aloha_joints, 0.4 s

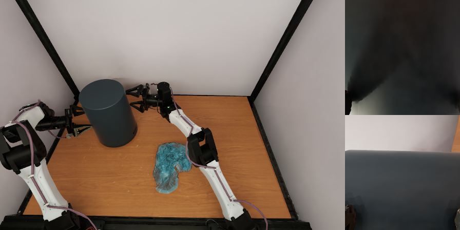R joints 29 159 143 15 -54 85, 533 155 202, 11 99 -1, 5 -2 -100, 90. L joints 28 131 104 -81 77 -70, 435 350 161, 40 -89 -22, 92 40 5, 90. Camera -55 -56 811, 63 0 -78, 2 -100 1
[0.485, 2.285, 1.823, -1.408, 1.337, -1.216, 1.00, 0.509, 2.778, 2.496, 0.253, -0.943, 1.488, 1.00]

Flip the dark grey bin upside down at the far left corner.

[0.512, 2.326, 1.812, -1.421, 1.402, -1.222, 1.00, 0.533, 2.851, 2.485, 0.258, -0.966, 1.474, 1.00]
